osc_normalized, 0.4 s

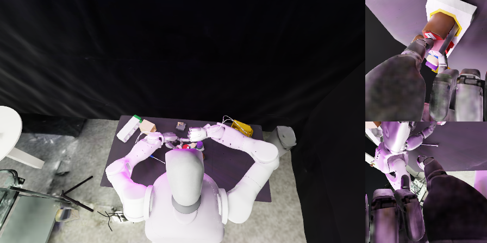R 413 14 247, 24 63 -74, 15 -78 -61, 34, tips -46 -74 199, -44 -117 199, -25 -78 97, -4 -80 91, 14 -84 82. L 430 57 60, -33 -52 -79, 86 -51 -2, 19, tips -41 88 191, -41 117 192, -22 83 95, -3 85 90, 15 90 78. Camera -93 -1 1357, 50 3 -87, 4 -100 -1

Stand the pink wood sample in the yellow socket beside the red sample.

[0.000, 0.000, 0.000, 0.000, 0.000, 0.000, 0.24, 0.000, 0.000, 0.000, 0.000, 0.000, 0.000, 0.000, 0.000, 0.000, 0.000, 0.000, 0.000, 0.000, 0.000, 0.000, -0.001, 0.006, -0.003, 0.001, 0.000, 0.004, -0.49, -0.054, -0.118, 0.028, -0.051, 0.142, 0.022, 0.000, 0.000, 0.000, 0.000, 0.000, 0.000, 0.000, 0.000, 0.000]
